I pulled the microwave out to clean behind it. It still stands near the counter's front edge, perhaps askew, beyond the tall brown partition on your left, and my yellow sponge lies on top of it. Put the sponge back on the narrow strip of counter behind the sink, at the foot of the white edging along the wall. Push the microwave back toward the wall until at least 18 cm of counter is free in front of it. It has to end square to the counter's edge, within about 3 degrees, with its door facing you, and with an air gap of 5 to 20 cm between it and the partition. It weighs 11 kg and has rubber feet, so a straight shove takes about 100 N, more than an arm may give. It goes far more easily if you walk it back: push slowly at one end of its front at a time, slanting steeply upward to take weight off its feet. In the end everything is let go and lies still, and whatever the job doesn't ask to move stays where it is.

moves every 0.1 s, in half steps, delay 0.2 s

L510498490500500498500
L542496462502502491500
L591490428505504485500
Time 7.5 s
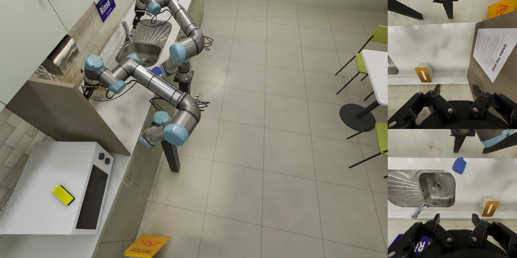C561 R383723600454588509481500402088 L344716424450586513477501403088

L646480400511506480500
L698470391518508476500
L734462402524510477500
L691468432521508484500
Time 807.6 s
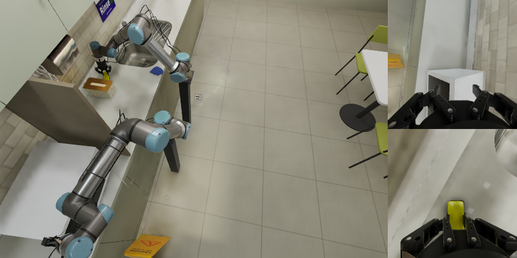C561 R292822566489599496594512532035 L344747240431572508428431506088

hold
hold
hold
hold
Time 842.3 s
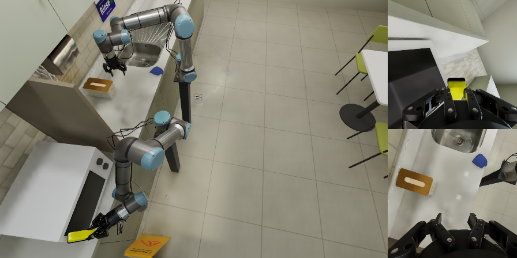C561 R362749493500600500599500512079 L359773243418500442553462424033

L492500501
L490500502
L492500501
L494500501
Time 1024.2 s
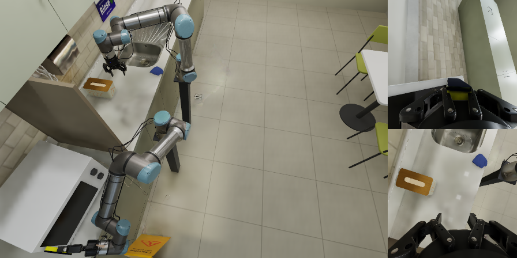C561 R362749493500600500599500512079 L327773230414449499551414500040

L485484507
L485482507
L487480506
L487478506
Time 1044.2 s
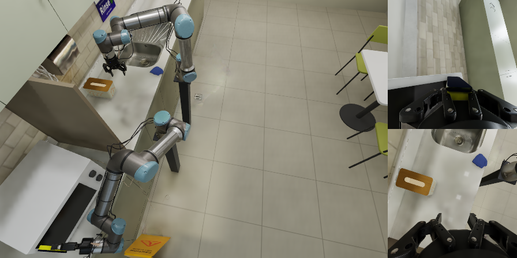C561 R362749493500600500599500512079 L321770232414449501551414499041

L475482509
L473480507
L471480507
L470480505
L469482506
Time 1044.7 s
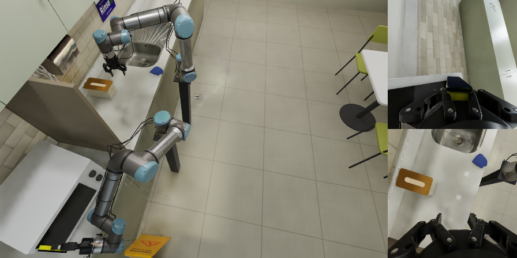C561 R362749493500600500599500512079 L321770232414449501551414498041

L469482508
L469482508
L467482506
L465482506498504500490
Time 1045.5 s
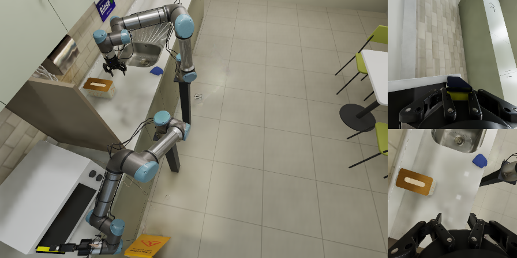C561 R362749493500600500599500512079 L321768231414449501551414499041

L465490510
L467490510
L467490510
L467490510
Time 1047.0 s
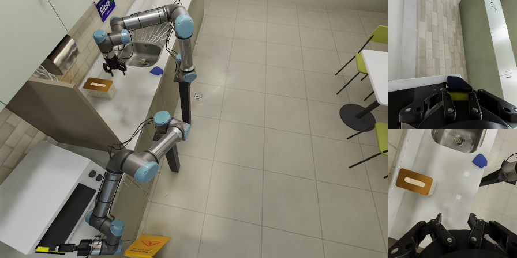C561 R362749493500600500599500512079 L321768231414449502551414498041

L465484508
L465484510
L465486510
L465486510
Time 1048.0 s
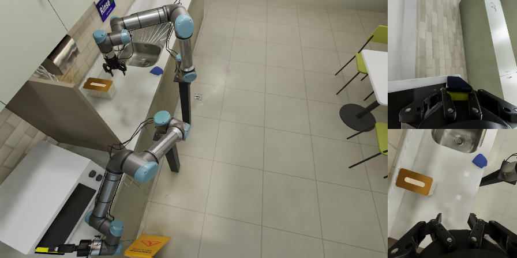C561 R362749493500600500599500512079 L320767230414449501551414498041

L467486510
L470488512
L474490511
L472490511
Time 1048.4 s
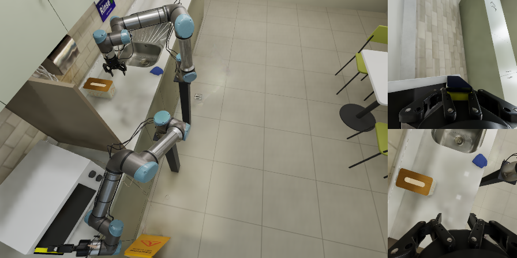C561 R362749493500600500599500512079 L320767230414449501551414498041

L472490511
L472490511
L472490511
L474490513
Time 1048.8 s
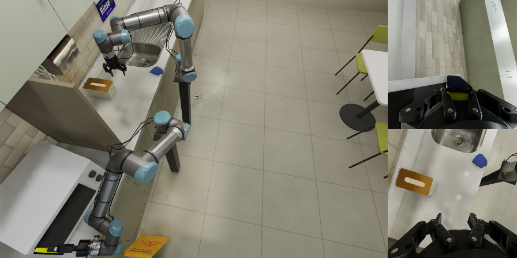C561 R362749493500600500599500512079 L320767230414449501551414498041

L476490513
L474490513
L474490511
L476490511
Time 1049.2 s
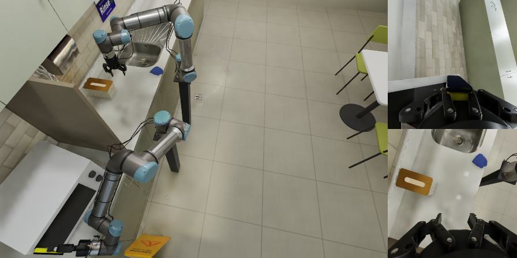C561 R362749493500600500599500512079 L319767230414449501551414498041

L476490511
L476490511
L476490511
L476490511
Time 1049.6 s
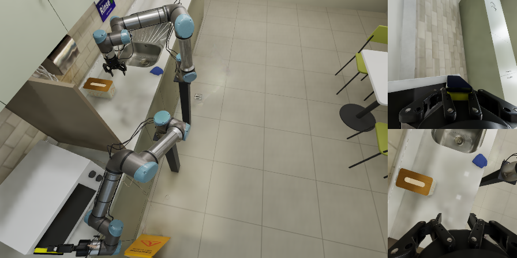C561 R362749493500600500599500512079 L319767230414449501551414498041

L476490511
L473488509
L471488509
L471488507
L469488508
L471488507498504502490
L471488507
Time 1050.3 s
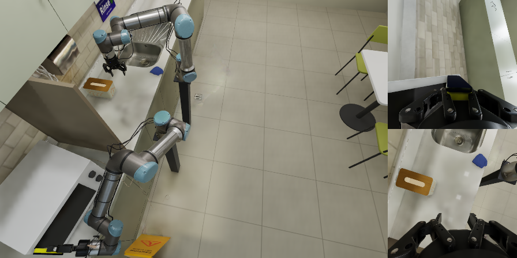C561 R362749493500600500599500512079 L319767230414449501551414498041

L469486506
L467486506
L467486506
L465488508498504500490
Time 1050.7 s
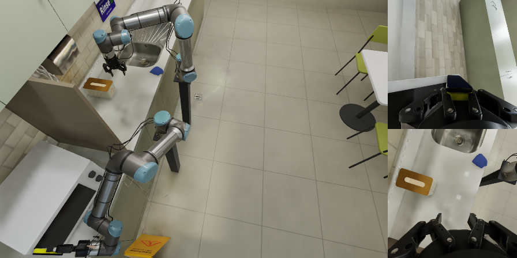C561 R362749493500600500599500512079 L319767230414449502551414498041

L465488508
L463486507
L463486507
L463488507
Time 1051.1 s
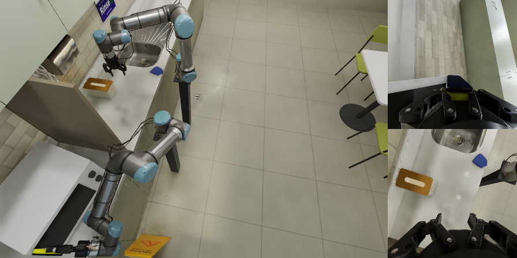C561 R362749493500600500599500512079 L319766230414448502551414497041

L465490510
L466492512
L466492512
L466492512
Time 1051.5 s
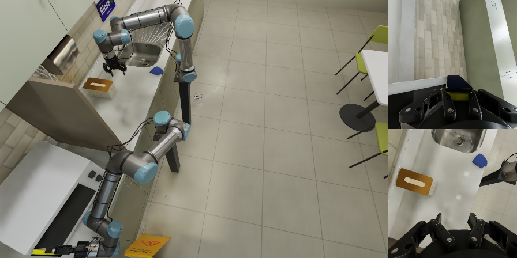C561 R362749493500600500599500512079 L318766229414448503552414498041

L465492510
L468492512
L470492512
L470492512
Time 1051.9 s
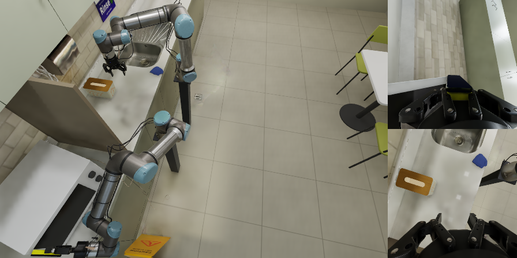C561 R362749493500600500599500512079 L318766229414448502552414498041

L468492512
L469492510
L470492514
L472492513
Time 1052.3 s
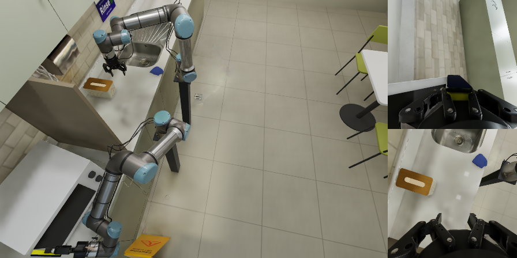C561 R362749493500600500599500512079 L318766229414448503552414498041

L472492513
L472492511
L472490511
L474490513
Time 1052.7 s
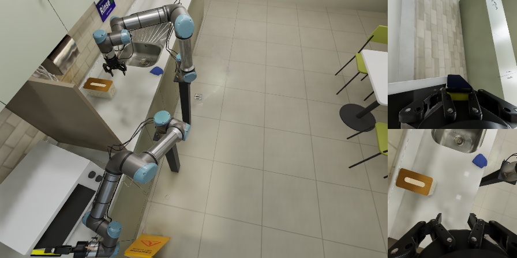C561 R362749493500600500599500512079 L318766229414448503552414498042

L474490513
L474490513
L474490511
L474490511
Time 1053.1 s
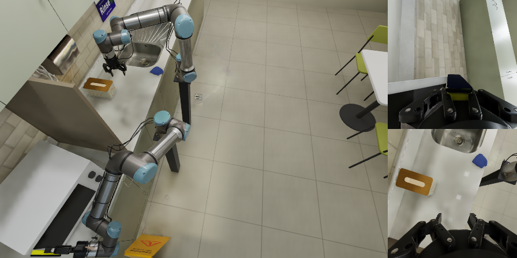C561 R362749493500600500599500512079 L317766229414448503552414497042

L474490511
L476490511
L476490511
L476490511
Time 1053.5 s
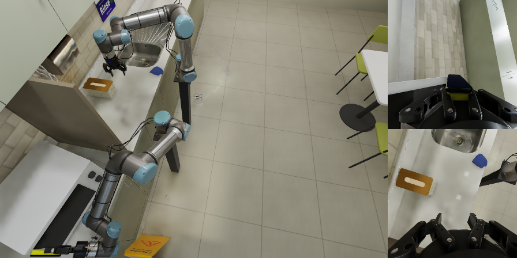C561 R362749493500600500599500512079 L317766229414448503551414497042

L476490511
L476490511
L474490511
L473488509
L471488509
L471488509498504500490
L469486510
L467486510
L467486510
L465486510
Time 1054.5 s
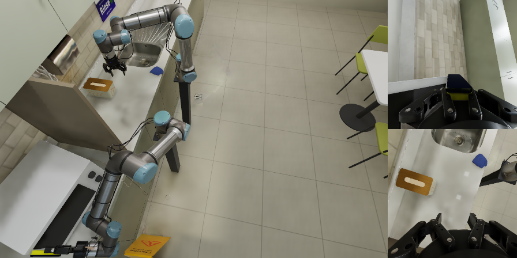C561 R362749493500600500599500512079 L317766229414449503551414497042

L465486510498504500490
L463486509
L461486509
L461486509
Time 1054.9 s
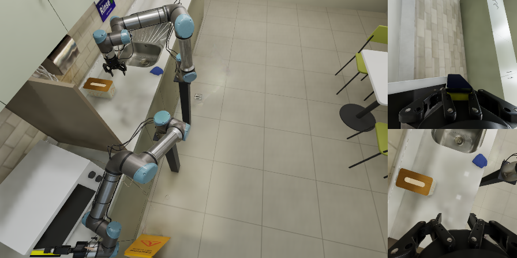C561 R362749493500600500599500512079 L317766229414449503551414497042

L461488511
L461488511
L461488511
L461488511
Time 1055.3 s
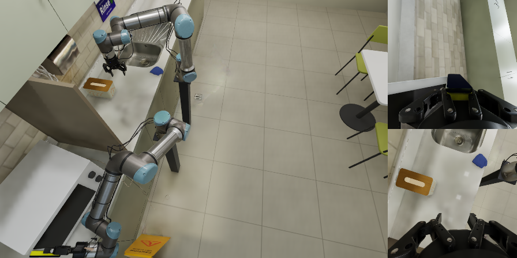C561 R362749493500600500599500512079 L317765229414449504551414497042

L461490511
L464490513
L464490513
L462490513
L464490513
L464490513
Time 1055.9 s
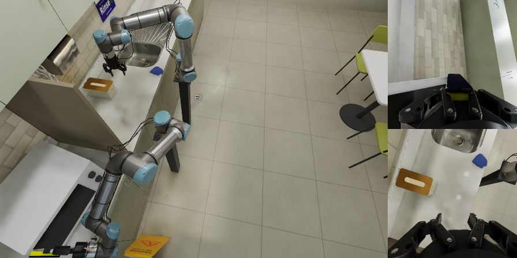C561 R362749493500600500599500512079 L317765229414449504551414497042

L466490512
L466492512
L465492510
L466492512
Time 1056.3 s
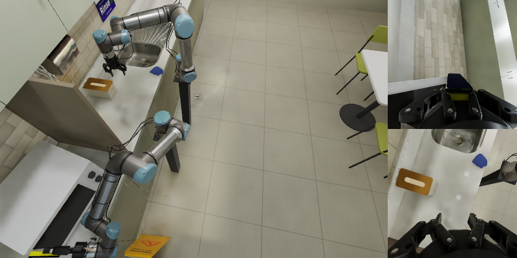C561 R362749493500600500599500512079 L316765229414449504551414497042

L468492514
L470492512
L470492512
L469492510
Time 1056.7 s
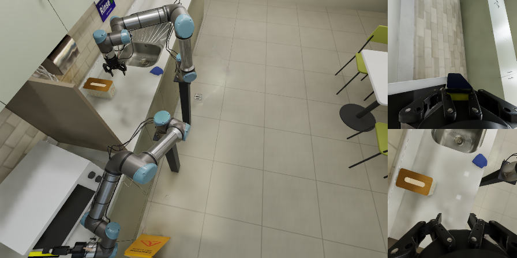C561 R362749493500600500599500512079 L316765229414449504551414497042

L470492512
L472492513
L474492513
L474492511
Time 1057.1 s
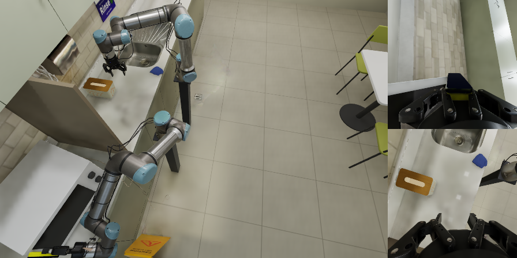C561 R362749493500600500599500512079 L316765229414449504551414497042

L474492511
L474492511
L476492513
L474492513
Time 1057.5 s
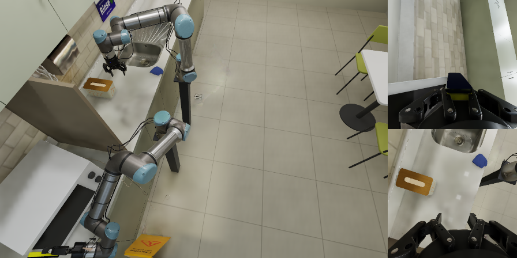C561 R362749493500600500599500512079 L315765229414449504551414497042

L474492511
L476492511
L476492511
L476492511
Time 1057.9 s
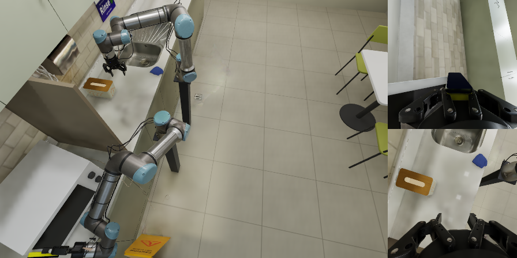C561 R362749493500600500599500512079 L315765229414449504551414497042

L476492511
L476492511
L476492511
L476492511
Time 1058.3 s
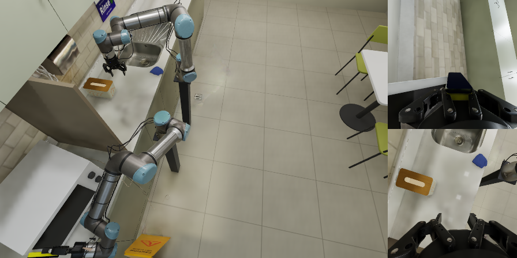C561 R362749493500600500599500512079 L315765229414449504551414497042

L475492509498508500490
L477492506498510500490
L479492508498512500490
L481492508498514500490
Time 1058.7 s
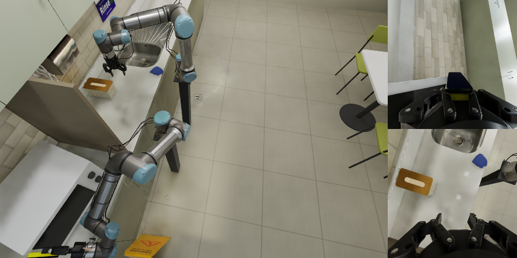C561 R362749493500600500599500512079 L315765229414449504551414497042

L480492504498514500490
L480492504498512500490
L484494501498512500490
L493496497500512500490
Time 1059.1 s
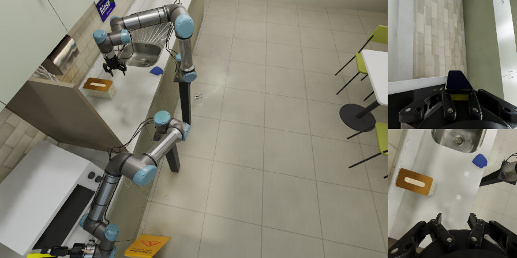C561 R362749493500600500599500512079 L314764229415449509551414494041

L496496499500510500490
L498496498500508500490
L500496498
L500496500
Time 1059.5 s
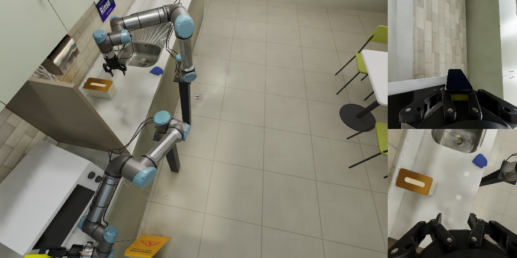C561 R362749493500600500599500512079 L313764229415449513551414492041

L500496500
L500496500
hold
hold
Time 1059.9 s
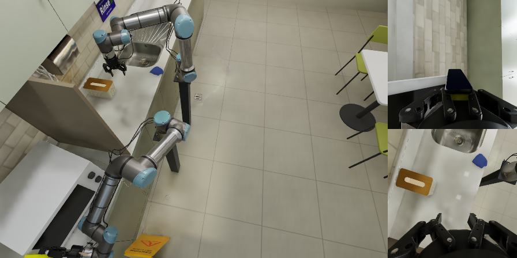C561 R362749493500600500599500512079 L313764229415449515551414491041

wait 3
L509498496
L521494490
L521494490
L526490489
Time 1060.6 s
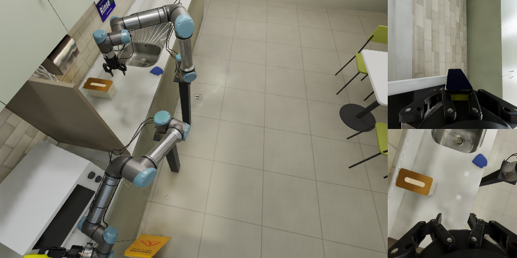C561 R362749493500600500599500512079 L313764229416449515551414491041

L528486489
L526476495508504497490
L519466503513506494490
L513468506513506494490
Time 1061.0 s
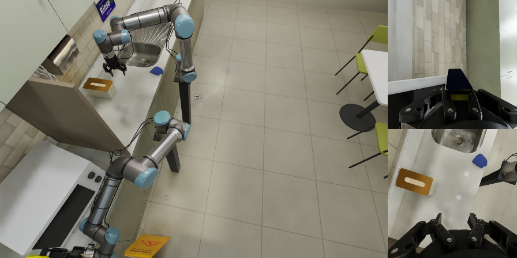C561 R362749493500600500599500512079 L316763228415449514551414491041

L508466511517504493490
L506462513519504490490
L504470511515504493490
L504466513517504493490
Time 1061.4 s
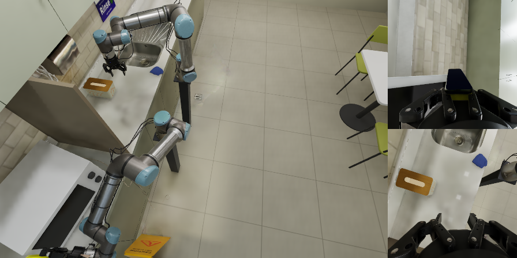C561 R362749493500600500599500512079 L317760228414450514548414485041

L507464515519504490490
L506470513515502493490
L507468515519502490490
L508466519521502490490
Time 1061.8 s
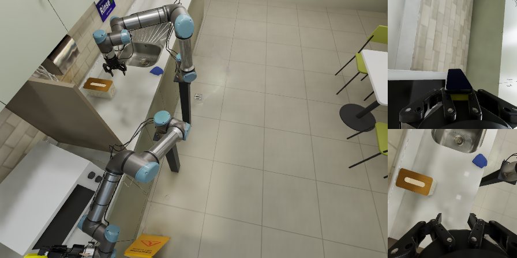C561 R362749493500600500599500512079 L318756230413452511545413478041

L507472515517502493490
L507468517519504492490
L508466519519504492490
L505472515517504493490
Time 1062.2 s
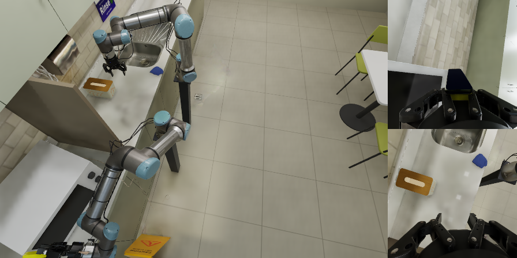C561 R362749493500600500599500512079 L319752231411454508542414471041

L505468517519504492490
L505464517521504492490
L504470513517504493490
L503466514519504492490
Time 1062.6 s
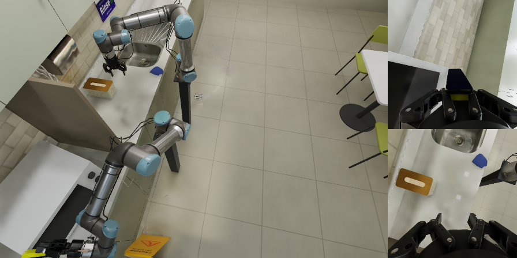C561 R362749493500600500599500512079 L320749233410456506539415464041

L502462512521506492490
L502468510517504495490
L500466510525506493490
L498464511533508492490
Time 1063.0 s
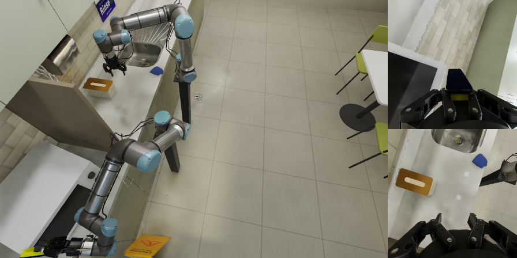C561 R362749493500600500599500512079 L320746234409459505536417458041

L494466513541512488490
L493468516546514487490
L491472518550514487490
L489476520553514488490
